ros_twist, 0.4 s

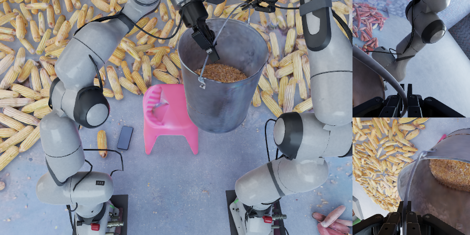R 468 -257 805, 18 61 -77, -80 -36 -47, 8. L 272 -138 789, -79 -40 -46, -61 45 65, 8. Camera -359 -6 1521, 51 -1 -86, -4 -100 -1

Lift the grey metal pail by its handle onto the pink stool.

right_twist: {linear: {x: 0.018, y: 0.093, z: -0.001}, angular: {x: 0.02, y: 0.00, z: 0.01}}
right_gripper: {position: 0.000}
left_twist: {linear: {x: 0.012, y: 0.102, z: -0.003}, angular: {x: 0.00, y: 0.00, z: 0.00}}
left_gripper: {position: 0.000}
